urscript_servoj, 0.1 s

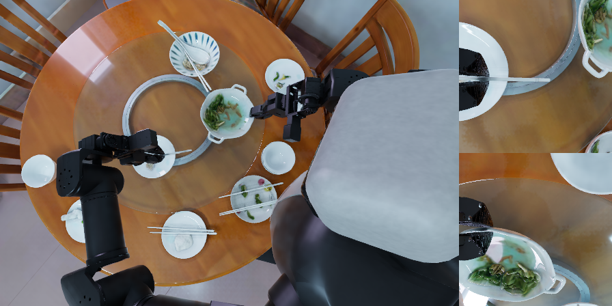R joints 17 -50 19 -134 56 4 55, 332 -144 81, 44 37 -82, 63 52 57, 5. L joints -53 43 -59 -75 -8 -10 -86, 456 199 87, -21 -31 -92, -83 56 0, 4. Camera 187 120 855, 13 -13 -98, -70 -71 0
servoj([0.3047, -0.8717, 0.3367, -2.3467, 0.9860, 0.0612, 0.9575]) # right
rq_move(241) # right
servoj([-0.9300, 0.7508, -1.0371, -1.3009, -0.1327, -0.1671, -1.4995]) # left
rq_move(243) # left

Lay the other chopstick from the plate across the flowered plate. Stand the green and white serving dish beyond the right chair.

servoj([0.3104, -0.8747, 0.3266, -2.3641, 0.9837, 0.0627, 0.9519]) # right
rq_move(255) # right
servoj([-0.9532, 0.7718, -1.0811, -1.3230, -0.1024, -0.1533, -1.4807]) # left
rq_move(255) # left
